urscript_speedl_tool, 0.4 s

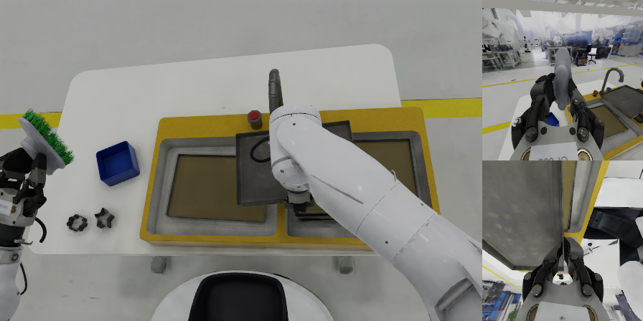R -6 721 244, -1 100 0, 2 0 -100, 2. L -449 494 269, 34 -26 90, 94 3 -35, 22. Camera 867, -16 89 42, 99 17 0

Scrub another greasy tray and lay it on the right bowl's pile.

speedl(in_tool([0.245, 0.045, 0.027, 0.00, 0.00, 0.03]), a=5) # right
rq_move(255) # right
speedl(in_tool([0.001, -0.009, 0.005, -0.02, -0.12, -0.49]), a=5) # left
rq_move(255) # left
